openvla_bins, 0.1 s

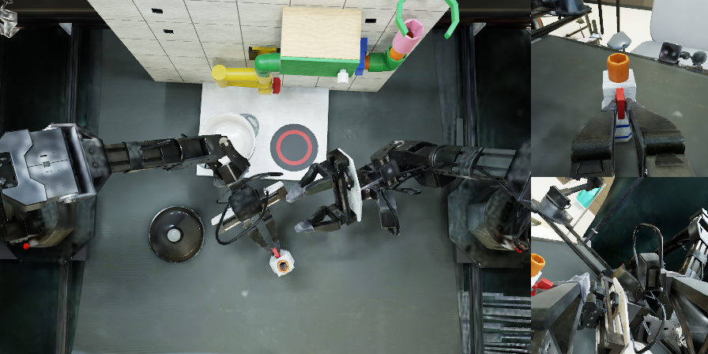R 55 61 750, -86 46 -22, -24 -74 -63, 68. L 16 138 847, 47 87 14, -87 48 -6, 6. Camera 949, -1 -9 -100

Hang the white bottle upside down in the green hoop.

128 128 128 128 128 128 254 120 132 121 133 126 130 0
